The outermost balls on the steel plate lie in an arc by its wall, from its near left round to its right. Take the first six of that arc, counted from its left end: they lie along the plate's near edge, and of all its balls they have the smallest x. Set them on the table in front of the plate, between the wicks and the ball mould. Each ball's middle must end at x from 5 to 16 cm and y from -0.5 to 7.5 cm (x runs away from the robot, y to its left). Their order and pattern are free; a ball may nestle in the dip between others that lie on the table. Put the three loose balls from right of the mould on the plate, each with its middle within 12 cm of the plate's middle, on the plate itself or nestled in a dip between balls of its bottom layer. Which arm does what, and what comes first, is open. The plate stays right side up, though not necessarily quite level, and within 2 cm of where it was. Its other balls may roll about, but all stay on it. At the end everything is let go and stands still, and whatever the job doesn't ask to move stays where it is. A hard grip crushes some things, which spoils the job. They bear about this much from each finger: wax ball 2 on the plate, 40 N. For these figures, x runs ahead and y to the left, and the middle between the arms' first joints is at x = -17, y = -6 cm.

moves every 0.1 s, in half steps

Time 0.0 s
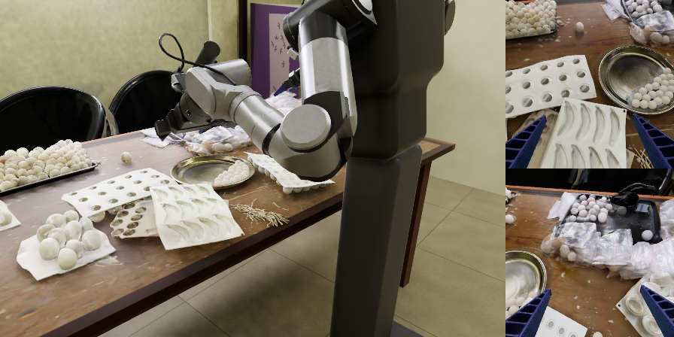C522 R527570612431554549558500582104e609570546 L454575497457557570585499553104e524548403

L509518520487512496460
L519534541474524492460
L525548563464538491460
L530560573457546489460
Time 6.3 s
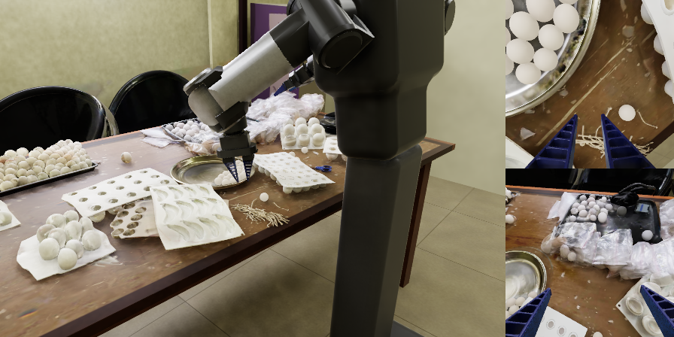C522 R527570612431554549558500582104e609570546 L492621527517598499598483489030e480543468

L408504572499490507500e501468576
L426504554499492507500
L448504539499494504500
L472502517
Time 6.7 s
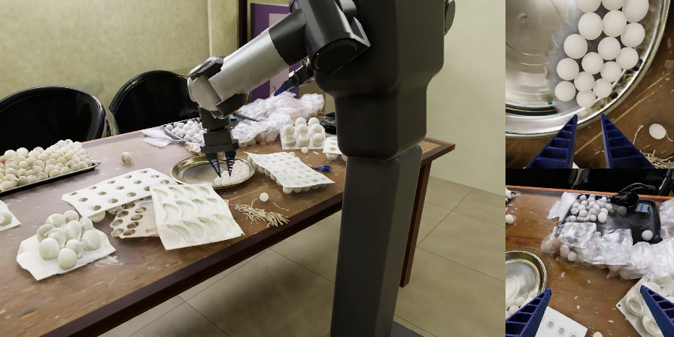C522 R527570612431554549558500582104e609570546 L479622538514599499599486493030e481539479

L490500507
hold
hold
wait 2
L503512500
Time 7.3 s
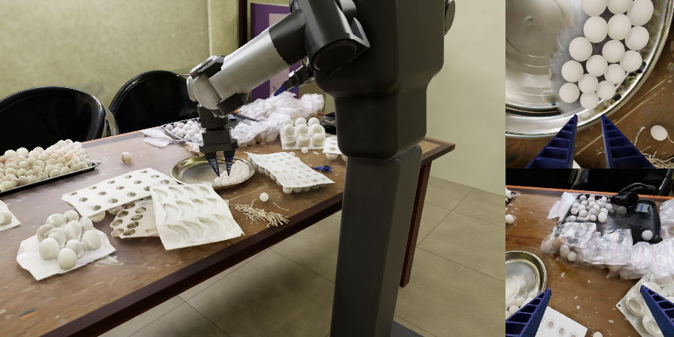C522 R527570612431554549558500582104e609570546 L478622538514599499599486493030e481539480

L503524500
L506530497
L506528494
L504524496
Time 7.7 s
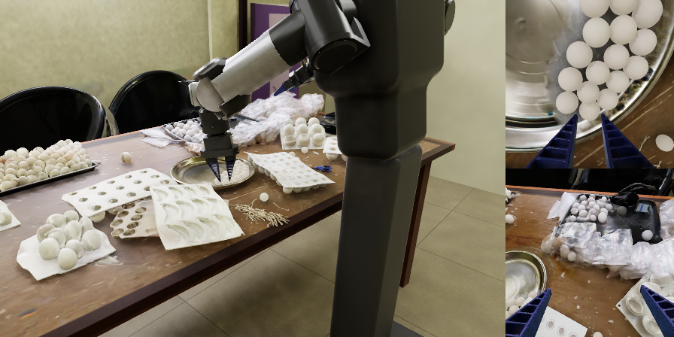C522 R527570612431554549558500582104e609570546 L479627539513599500599487493030e483540481

L503520494
L503512497500500500494
L501508499500500500494
L501504499500500500488
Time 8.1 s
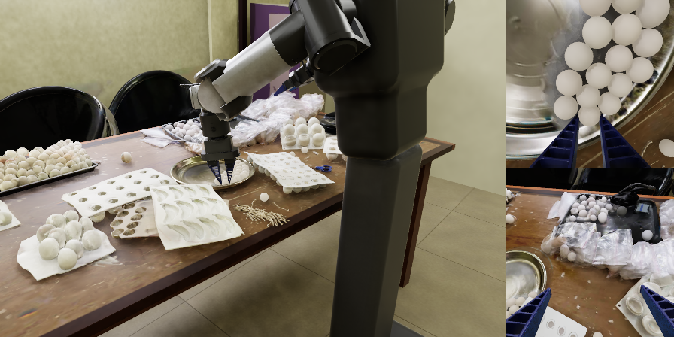C522 R527570612431554549558500582104e609570546 L479629539513599500599487493025e483541482

L501502499500500500488
L501502499500500500488
L501502499500498500494
L500502497500498500494
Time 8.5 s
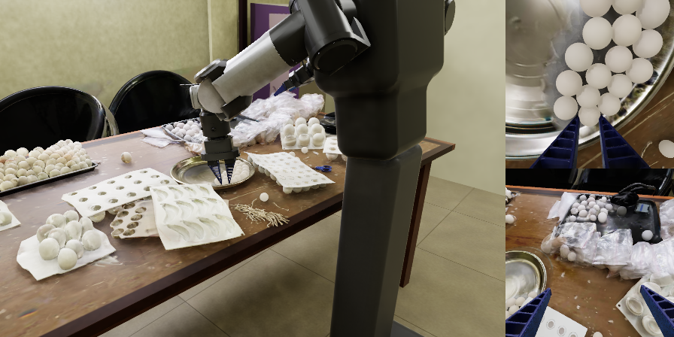C522 R527570612431554549558500582104e609570546 L479629539513599500599487493024e483541482

L500502497500500500494
L500502497499500499504
hold
hold
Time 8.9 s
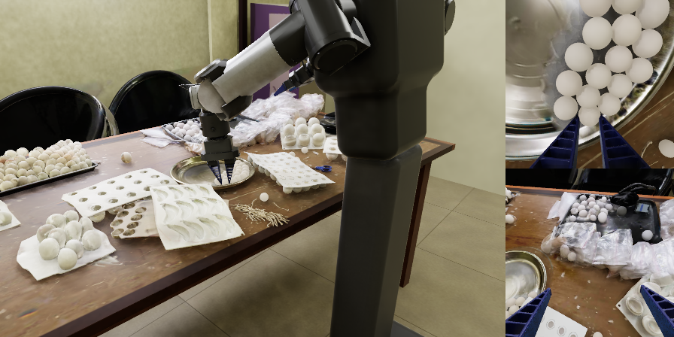C522 R527570612431554549558500582104e609570546 L479629539514599500599486493024e483541482

hold
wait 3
L501482499
L501460499
L531446488501504501500
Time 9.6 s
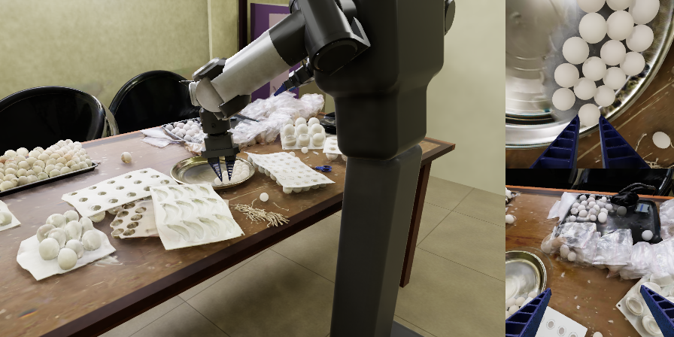C522 R527570612431554549558500582104e609570546 L481624537514599499599486494024e482541480

L563444475501506501500
L598470456501510499500
L611488448503510500500
L618504441500512500500
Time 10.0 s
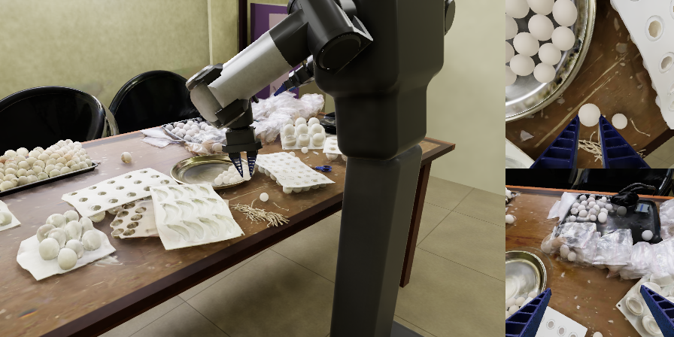C522 R527570612431554549558500582104e609570546 L500619529513599499599487489024e480544470

L616510446500512500500
L580534463500508500500
L545552479e513516493
L514544491e504506499
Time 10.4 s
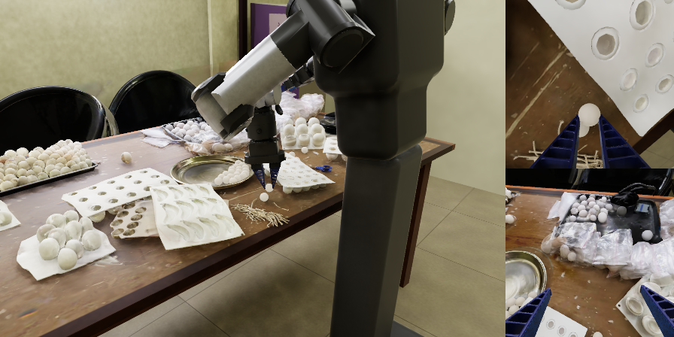C522 R527570612431554549558500582104e609570546 L514626522514599499598486484024e484549466

L500530494
L496514501500500500514
L500506500500500500506
hold
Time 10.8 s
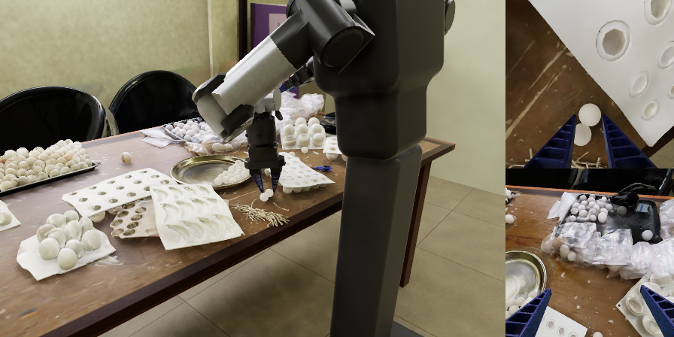C522 R527570612431554549558500582104e609570546 L514629522513599499598487484033e484549466

hold
hold
hold
L499482501
L496464501
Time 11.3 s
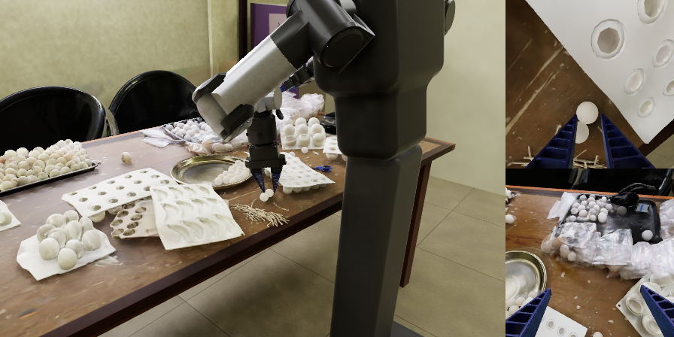C522 R527570612431554549558500582104e609570546 L514628521514599498598486484030e484549466

L466454520501490499500
L444454535500480497500
L415474551500470497500
L405494561501464496500
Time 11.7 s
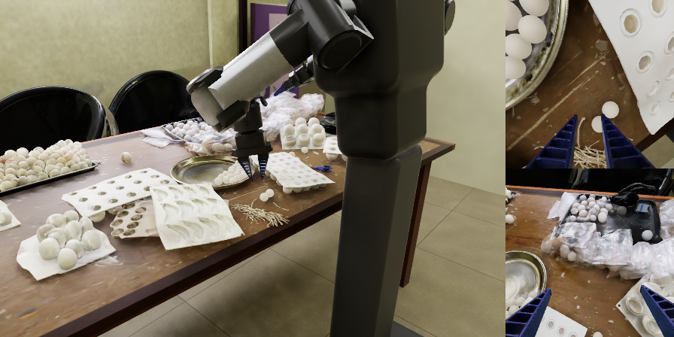C522 R527570612431554549558500582104e609570546 L502621529516599501599484500030e481544469

L402502561501462496500
L408504561500464494500
L426502548500472494500
L444500535500478497500
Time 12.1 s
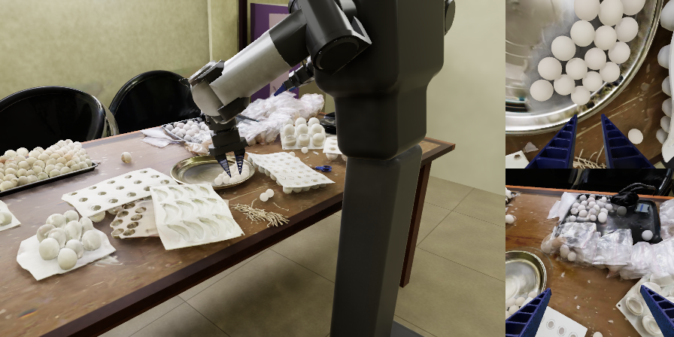C522 R527570612431554549558500582104e609570546 L486622540519598505596480521030e481541477

L472500517500488500500
L492498509
hold
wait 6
L501512501
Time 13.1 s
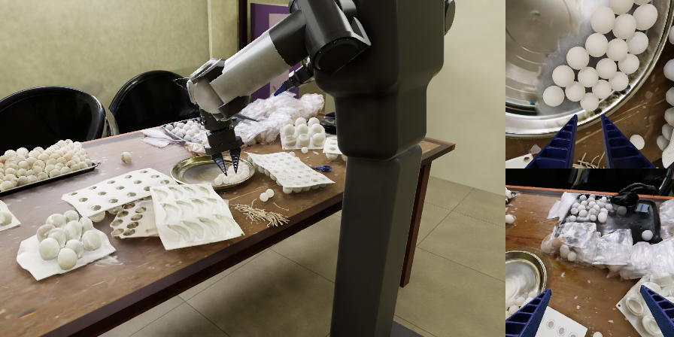C522 R527570612431554549558500582104e609570546 L484622542519598506595480524030e481541479

L504524501
L507528498
L507530496
L506524497
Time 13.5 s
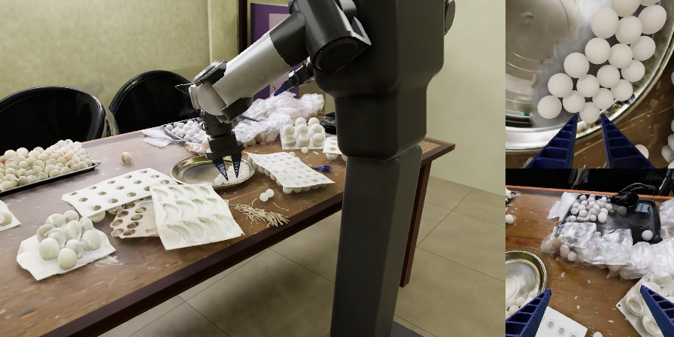C522 R527570612431554549558500582104e609570546 L485627543519598506595480524030e483542480

L506520494
L504512496499502499494
L504508496499502499494
L501504499500500500488
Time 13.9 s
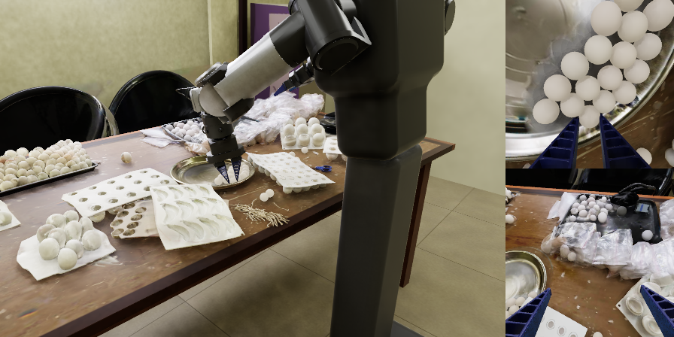C522 R527570612431554549558500582104e609570546 L485629542519598506595480524025e484543481

L501502499500500500488
L501502499500500500488
L501502496499500499494
L501502496499500499494
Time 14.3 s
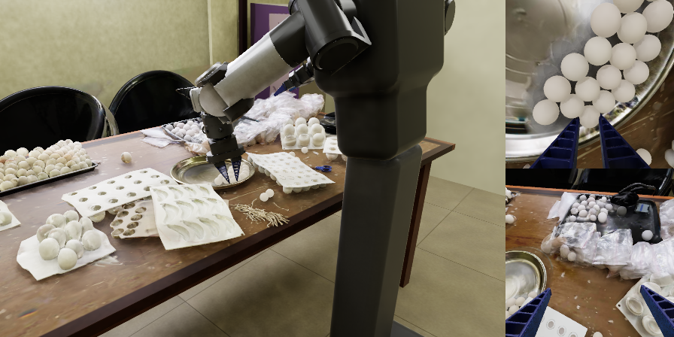C522 R527570612431554549558500582104e609570546 L485629542520598506595480524024e484543481

L500502497500500500494
L500502497500500500504
hold
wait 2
L501480499
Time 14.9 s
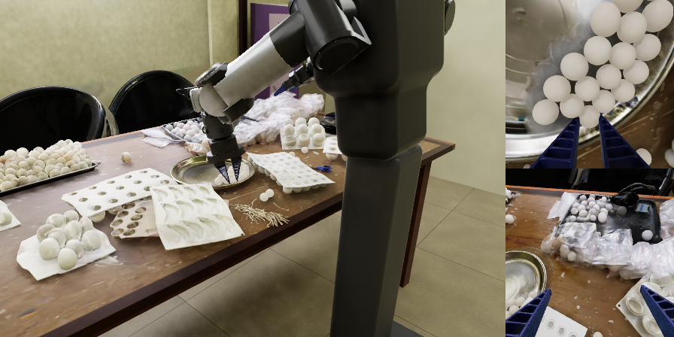C522 R527570612431554549558500582104e609570546 L486628542520598506595480524024e483543479

L501458499
L525444474
L547442448503498500500
L573472418
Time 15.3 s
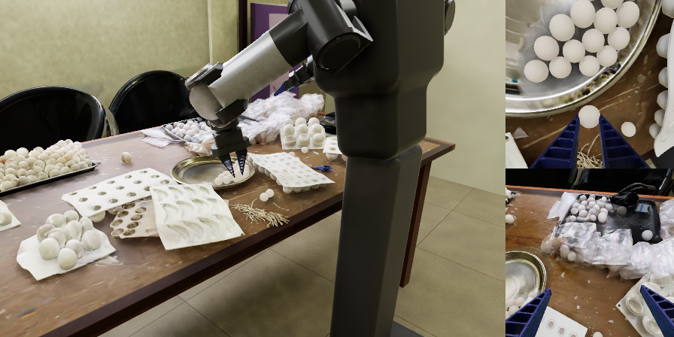C522 R527570612431554549558500582104e609570546 L490620535520598505594480527024e480542471

L583496411503500500500
L562530432
L538552464
L515544487
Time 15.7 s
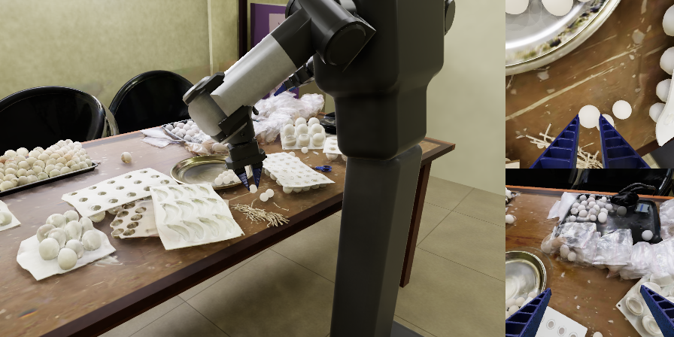C522 R527570612431554549558500582104e609570546 L502626521520598506594480527024e481547457

L507530498
L497512506501498501514
L499504504501498501506
L500498506
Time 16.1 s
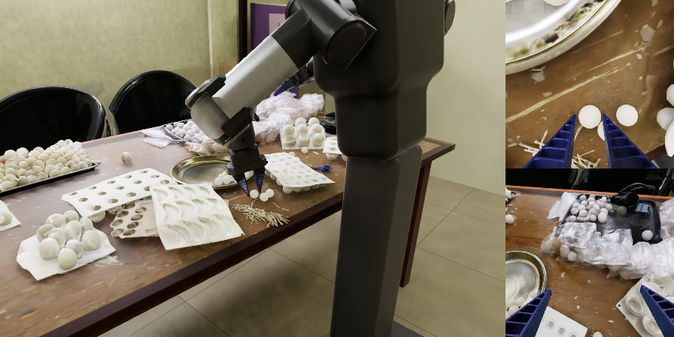C522 R527570612431554549558500582104e609570546 L503630520519598506594480528031e482549456

L500498506
L500496506
L499496504
L499498504
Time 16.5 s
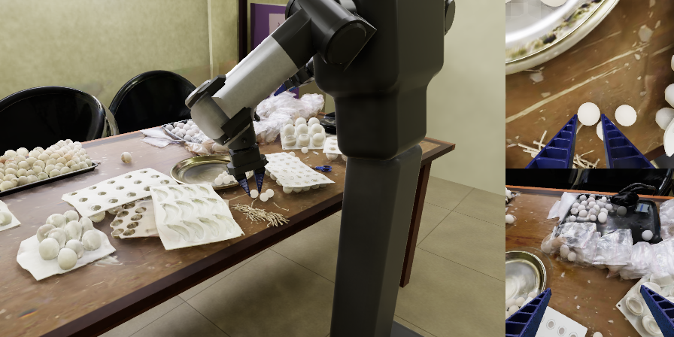C522 R527570612431554549558500582104e609570546 L503629520519598506594480527030e482549456

L499498504
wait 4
L496478499
L491458497
L470454534500510506500
L456462572497522511500
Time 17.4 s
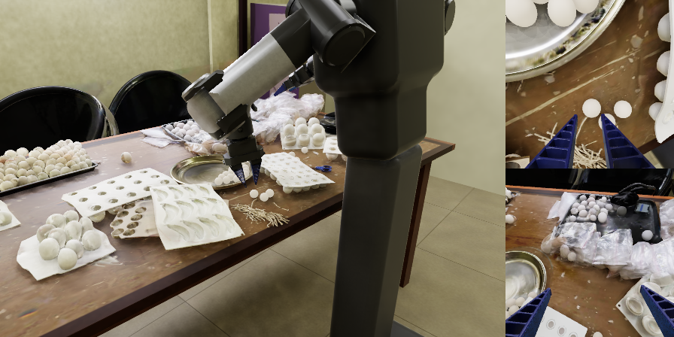C522 R527570612431554549558500582104e609570546 L499622525517598505596482522030e480545461

L448482600497526514500
L445502606496526516500
L455508584497520514500
L466504564497514511500
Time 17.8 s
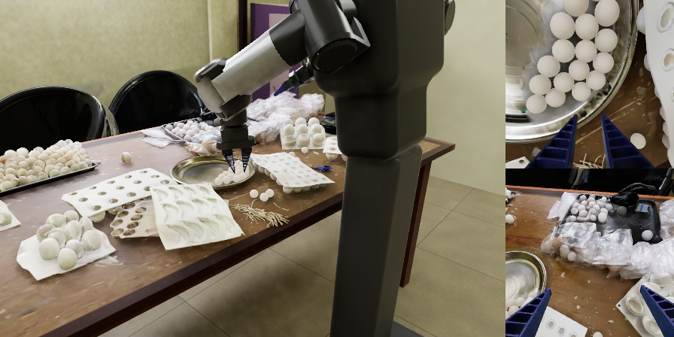C522 R527570612431554549558500582104e609570546 L490621545508600502600492505030e483541482

L479504527497506506500
L493502507
L497504494
L499504496
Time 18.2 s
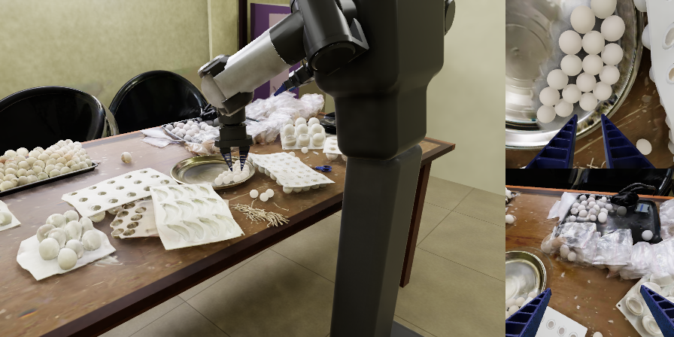C522 R527570612431554549558500582104e609570546 L488621547506600501600494503030e485539486

L499504496
L499504496
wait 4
L501512499500492500500
L501526499500484500500
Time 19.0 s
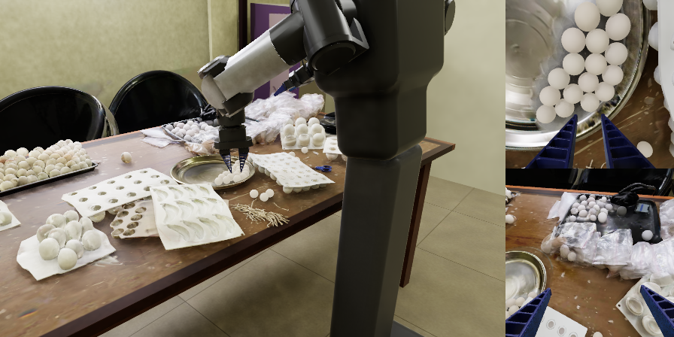C522 R527570612431554549558500582104e609570546 L488623547506600502600494508030e485540486

L504530499499488499500
L506526500
L504522501
L503518500
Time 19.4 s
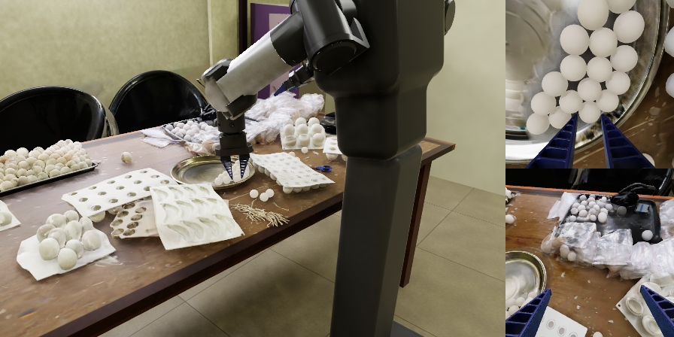C522 R527570612431554549558500582104e609570546 L488628547507600501599493511030e487542487

L501510501500500500494
L501504501500500500494
L503500503500502500488
L501500501500502500488
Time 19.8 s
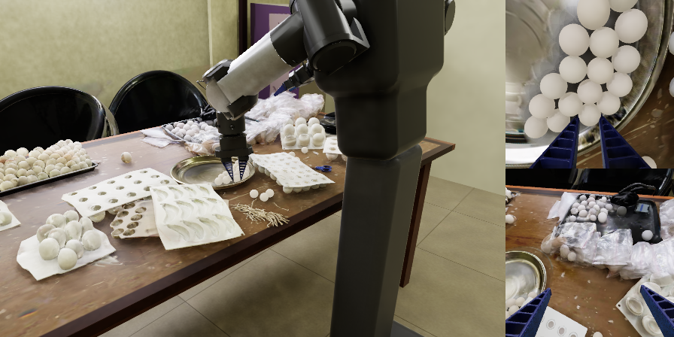C522 R527570612431554549558500582104e609570546 L488629547507600501599493511024e487542487

L501500501500500500488
L501500501500500500494
L501478501500500500494
L501456501500500500494
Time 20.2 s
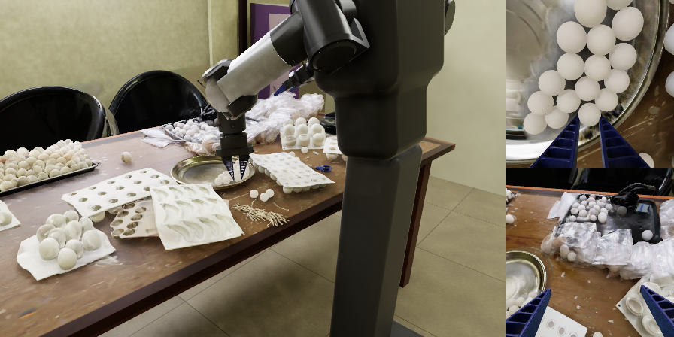C522 R527570612431554549558500582104e609570546 L489627546507600500599493511024e486542486

L528444477501506501504
L557448447503510500500
L586476419501514499500
L596500409500514500500
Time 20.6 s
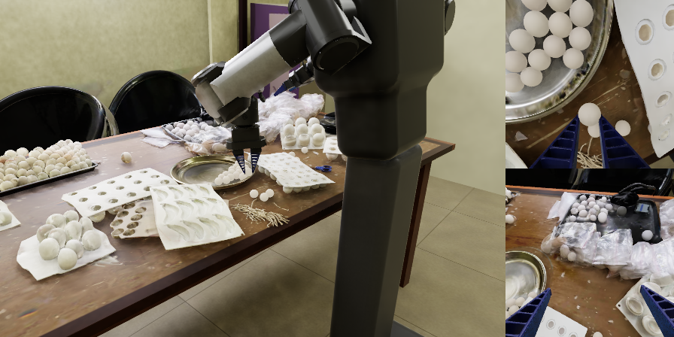C522 R527570612431554549558500582104e609570546 L501619535506600501600494506024e482543476

L574534432500510500500
L542556460501506499500
L515548481
L506534491
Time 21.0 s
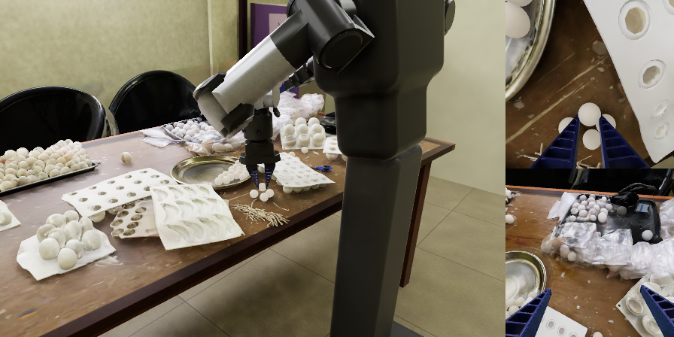C522 R527570612431554549558500582104e609570546 L509628527507600501600493502024e484548469

L500516500500500500514
L500506497497500500506
hold
hold
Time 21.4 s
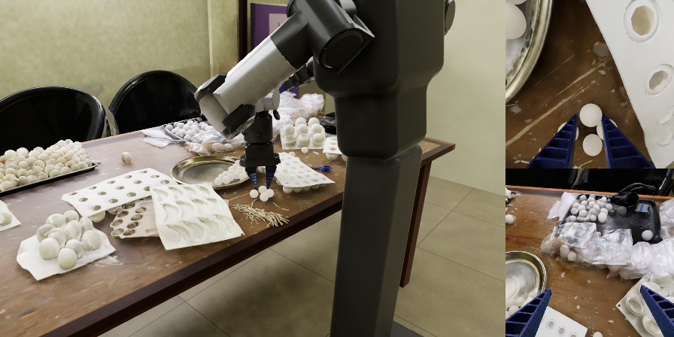C522 R527570612431554549558500582104e609570546 L509630527507600500600493502030e485549470

hold
hold
L497478500
L496458501
L471452536506480491500
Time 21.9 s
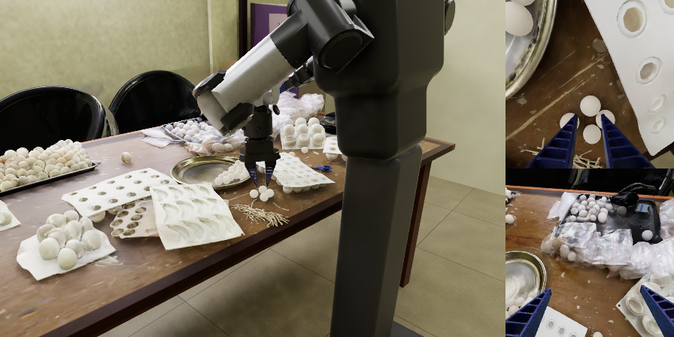C522 R527570612431554549558500582104e609570546 L508625528509600500600491504030e484547471

L450458566508462483500
L427480588507452481500
L424500596507450479500
L439508577504458482500
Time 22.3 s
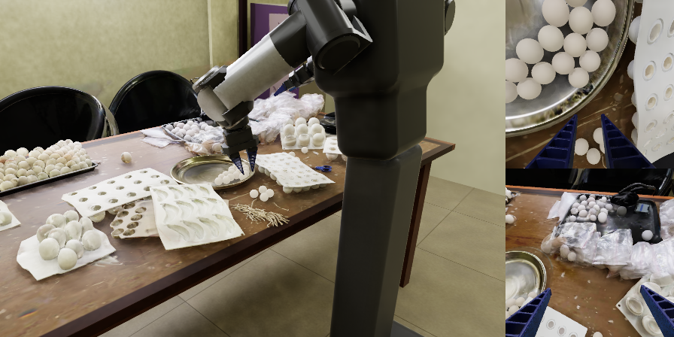C522 R527570612431554549558500582104e609570546 L496621545521597510591477533030e483544477

L452506556501468487500
L476502530501484493500
L490500510501494499500
hold
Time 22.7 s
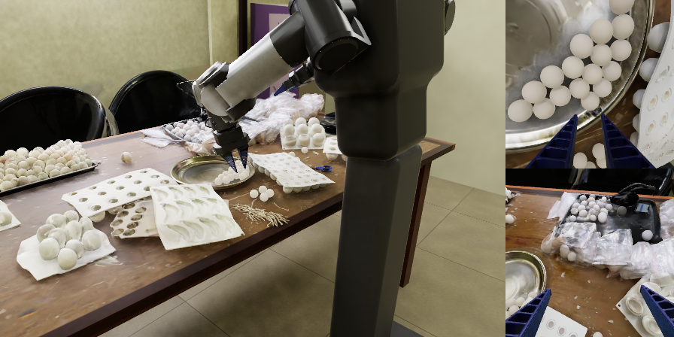C522 R527570612431554549558500582104e609570546 L492622550524596512586473542030e485543482

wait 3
L503512503
L506522506
L509528503
L507528501
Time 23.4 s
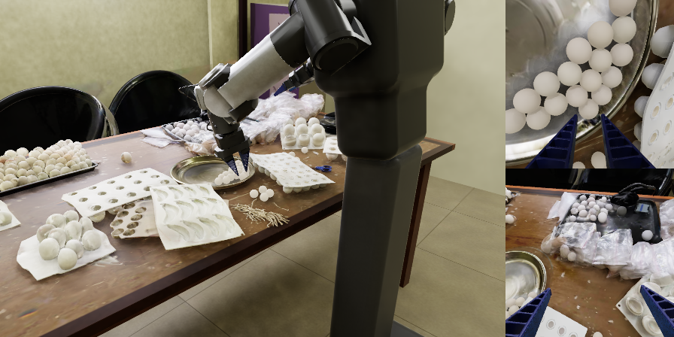C522 R527570612431554549558500582104e609570546 L493625552524596513586473542030e486544483

L506524500
L504520499
L501512499500500500494
L501506499500500500494
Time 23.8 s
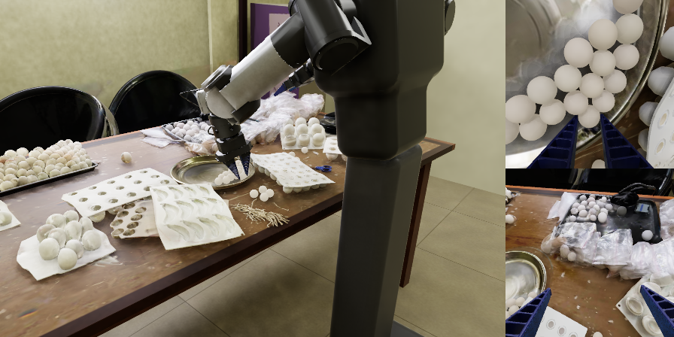C522 R527570612431554549558500582104e609570546 L493629552524596513586473543026e488545484

L501502499500500500488
L501502499500500500488
L501502499500500500488
L501502499499500499494
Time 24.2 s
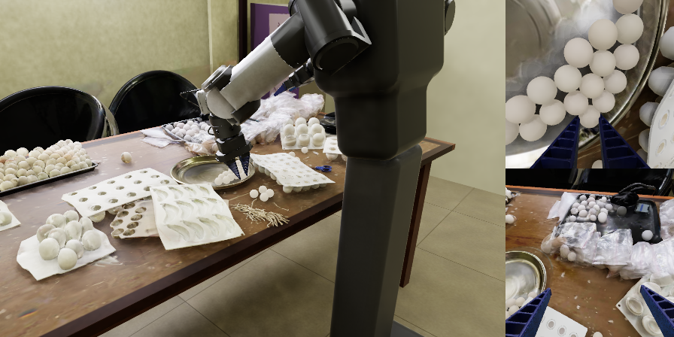C522 R527570612431554549558500582104e609570546 L493629552524596514586473542023e488545484

L501502499499500499494
L501502499499500501494
L501502499499500501504
hold
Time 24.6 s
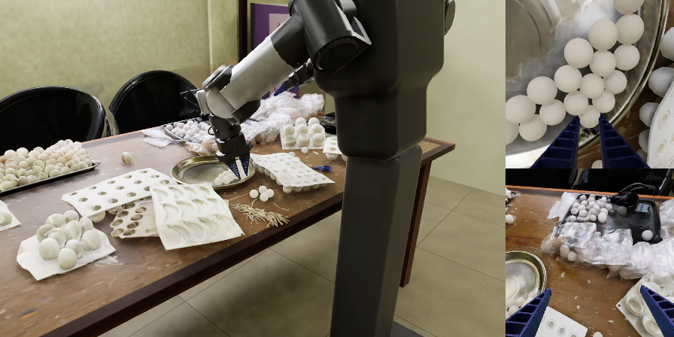C522 R527570612431554549558500582104e609570546 L493629552524596513586473543023e488545484

hold
hold
L500480500
L501460499
L502446466503510500500
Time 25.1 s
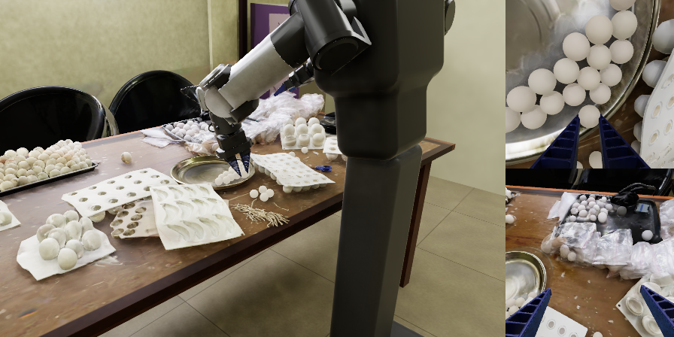C522 R527570612431554549558500582104e609570546 L494624550524596512587473542023e486544481

L504444435503518500500
L508474399500522500500
L516498388501522501500
L510532415500514500500
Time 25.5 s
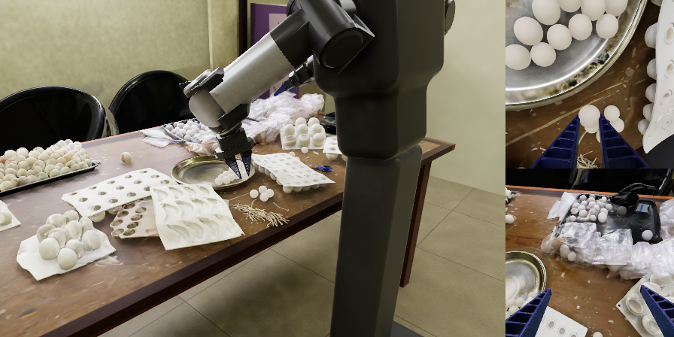C522 R527570612431554549558500582104e609570546 L495620532525596509591473531023e480545465

L508552457500510500500
L503546486
L503532494
L499514501500498500514
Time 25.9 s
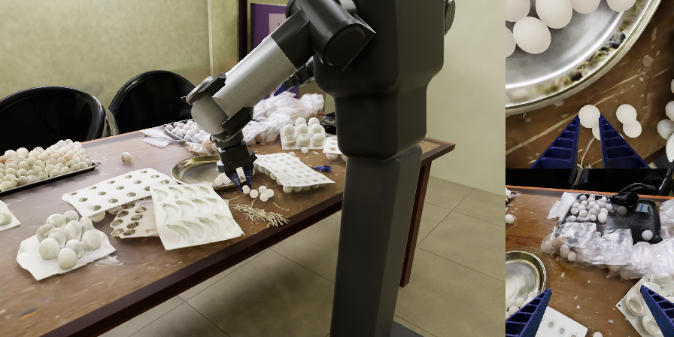C522 R527570612431554549558500582104e609570546 L496629527526596508593473527025e482548462

L497504500500498500507
hold
hold
hold
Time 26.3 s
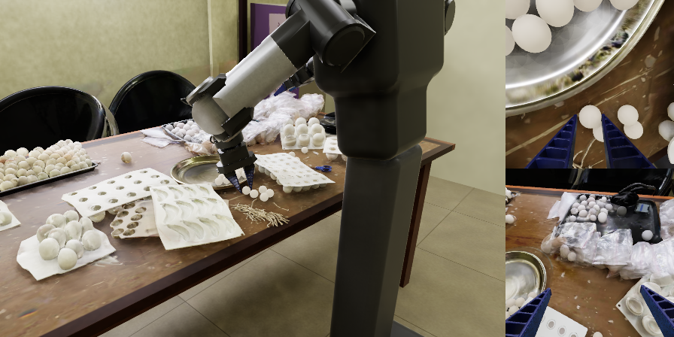C522 R527570612431554549558500582104e609570546 L496629527526596508592473527030e482548462

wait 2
L492476500
L487454499
L485452541503472497500
L490462582504446496500
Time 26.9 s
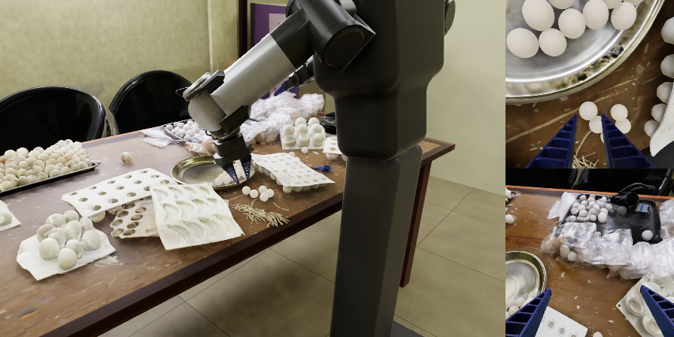C522 R527570612431554549558500582104e609570546 L494622532526596512587472540030e481546463

L498482606506438494500
L501500612506438494500
L503508592504448496500
L501506574504458496500
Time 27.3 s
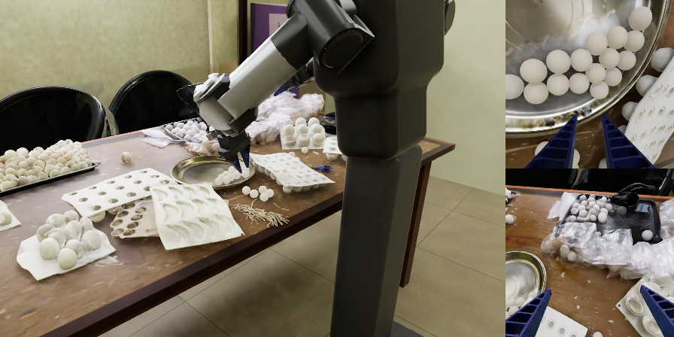C522 R527570612431554549558500582104e609570546 L494622552521594526562467571030e485548472

L501502540503478497500
L499498513
L499500501
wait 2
L503510506
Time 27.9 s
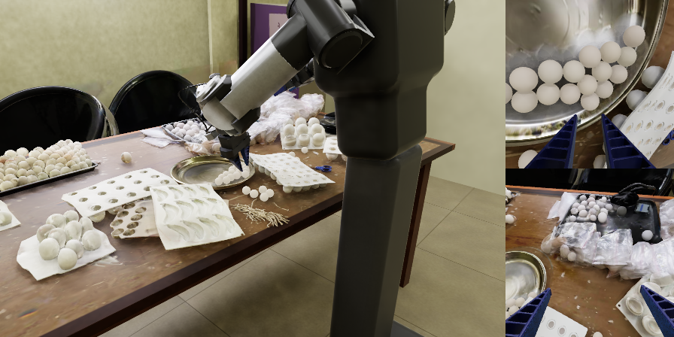C522 R527570612431554549558500582104e609570546 L494622556520594528557466574030e486549474

L506522508
L509528508
L507526507
L507520504
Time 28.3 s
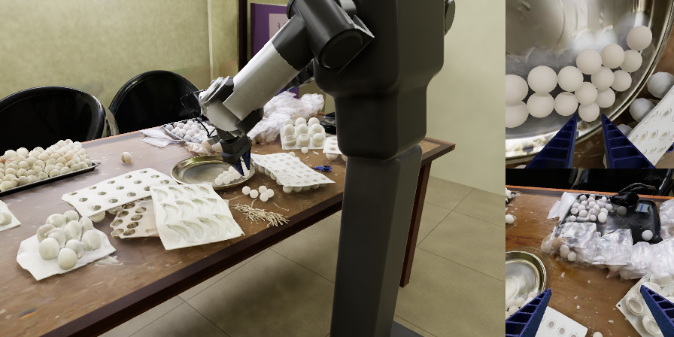C522 R527570612431554549558500582104e609570546 L495627557520594528557466574030e488550476

L506516503
L501512501499502501494
L501506501499502501494
L501500501500500500488
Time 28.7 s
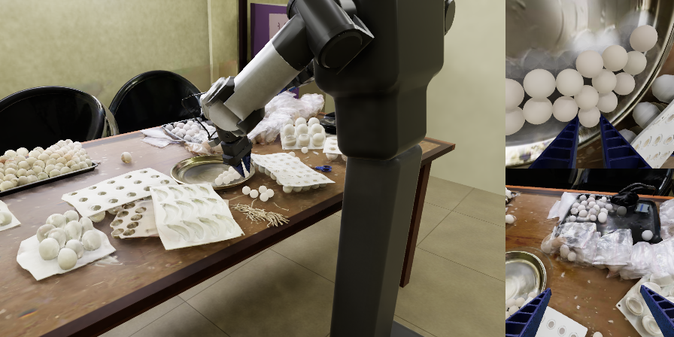C522 R527570612431554549558500582104e609570546 L496629558520594527558466574025e489550477

L501500501500500500488
L500500500500500500488
L501500499500500500494
L501482501500500500494
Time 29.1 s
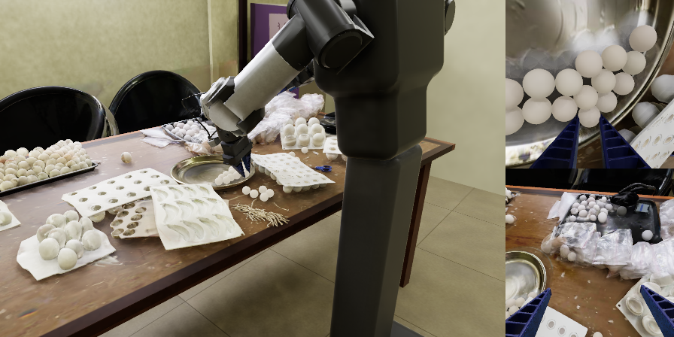C522 R527570612431554549558500582104e609570546 L496628558520594527558466574024e489550477

L500464500500500500494
L500432497500518500504
L501408496500536500500
L508414469501550501500
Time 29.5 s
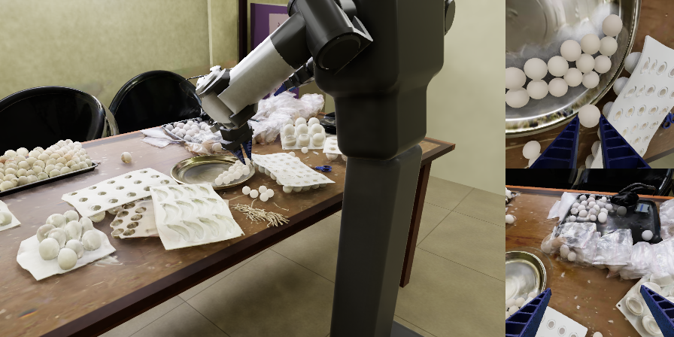C522 R527570612431554549558500582104e609570546 L497615555525594523570466563024e485546477

L516434435501558501500
L521476409500560500500
L526506401500560500500
L523552419499556499500
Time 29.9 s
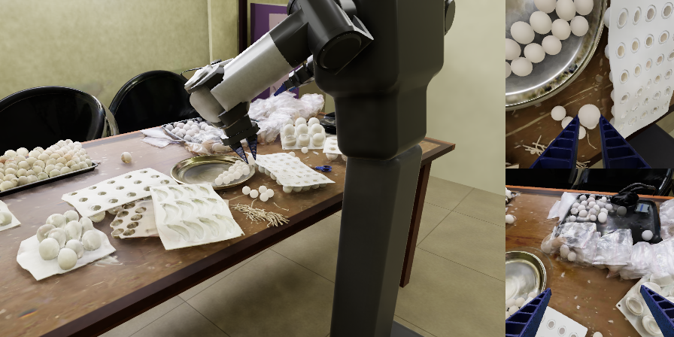C522 R527570612431554549558500582104e609570546 L500610540531594513589466531024e480543470

L516582449500554500500
L509586473497528500500
L504572490497506500500
L500548497
